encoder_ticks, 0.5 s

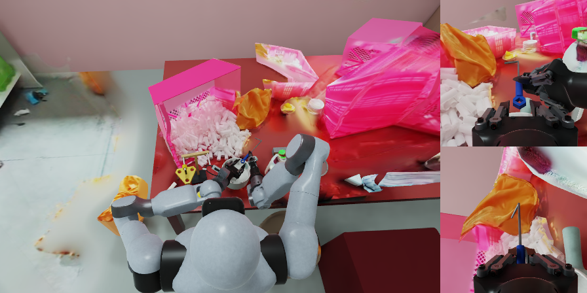R joints 44 72 -135 114 -108 34 -82, 575 -187 165, 97 3 -24, -23 -26 -94, 15. L joints 12 -60 51 -108 -61 21 -38, 521 -139 165, 71 -59 -38, -67 -74 -9, 35. Camera -115 19 1256, 56 -4 -83, -6 -100 0
2551,2863,507,3346,817,2434,1120,15,2185,1369,2630,817,1355,2285,1615,35

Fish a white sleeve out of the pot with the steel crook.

2551,2863,507,3346,817,2434,1120,0,2194,1411,2629,754,1349,2293,1595,40
